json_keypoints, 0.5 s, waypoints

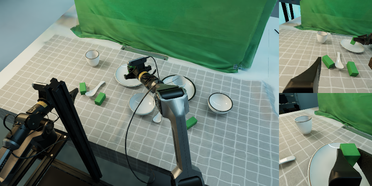R 480 112 77, 59 73 -34, 78 -63 0, 29. L 180 293 150, 97 0 -25, 3 -99 12, 99. Camera -255 -230 875, 58 23 -78, 38 -92 0
{"right": {"points": [408.8, 23.7, 117.6, 460.8, 126.8, 76.9, 498.7, 96.2, 76.8]}, "left": {"points": [63.8, 293.5, 179.6, 181.8, 233.9, 157.4, 178.5, 352.1, 142.7]}}

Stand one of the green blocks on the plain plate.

{"right": {"points": [409.9, 23.9, 100.9, 472.8, 118.3, 60.3, 488.4, 105.7, 60.3]}, "left": {"points": [63.8, 293.5, 179.6, 181.8, 233.9, 157.5, 178.5, 352.1, 142.8]}}
